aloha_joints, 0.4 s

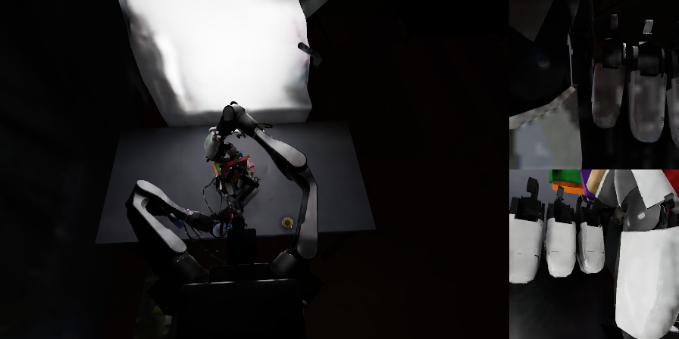R joints 3 -112 115 -145 80 58, 430 29 188, -54 -45 -71, 6 -87 50, 0, tips 40 86 66, 40 61 72, 24 76 9, 40 74 -4, 55 72 -17. L joints 48 -88 39 152 70 51, 370 14 228, 93 34 -16, 34 -94 2, 9, tips 33 -88 69, 32 -51 72, 19 -71 12, 33 -72 -1, 47 -71 -13. Camera -169 -33 1194, 48 -3 -88, -4 -100 1
[0.845, -1.539, 0.678, 2.662, 1.219, 0.898, 0.09, 0.033, -0.088, 0.069, 0.032, -0.051, 0.072, 0.019, -0.071, 0.012, 0.033, -0.072, -0.001, 0.047, -0.071, -0.013, 0.060, -1.947, 2.014, -2.532, 1.401, 1.011, 0.00, 0.040, 0.086, 0.066, 0.040, 0.061, 0.072, 0.024, 0.076, 0.009, 0.040, 0.074, -0.004, 0.055, 0.072, -0.017]

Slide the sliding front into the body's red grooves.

[0.869, -1.562, 0.704, 2.685, 1.231, 0.873, 0.00, 0.033, -0.088, 0.069, 0.032, -0.051, 0.072, 0.019, -0.071, 0.012, 0.033, -0.072, -0.001, 0.047, -0.071, -0.013, 0.040, -1.944, 2.009, -2.540, 1.390, 1.007, 0.00, 0.040, 0.086, 0.066, 0.040, 0.060, 0.072, 0.024, 0.076, 0.009, 0.040, 0.074, -0.004, 0.055, 0.073, -0.017]
